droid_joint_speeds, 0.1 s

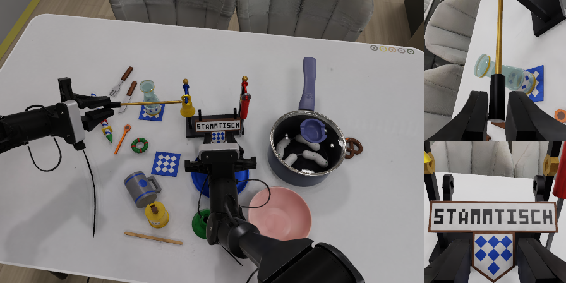R joints 44 133 -69 40 -56 -20, 480 2 68, 97 19 -17, 19 -98 1, 34. L joints 19 118 -70 88 -55 9, 493 259 127, 66 -65 -38, -58 -12 -81, 13. Camera 116 -37 698, 49 7 -87, 14 -99 0

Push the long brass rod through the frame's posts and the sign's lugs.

[-0.02, 0.05, -0.12, -0.01, 0.04, -0.02, 1.00, 0.00, -0.01, 0.01, 0.00, 0.00, 0.00, 1.00]
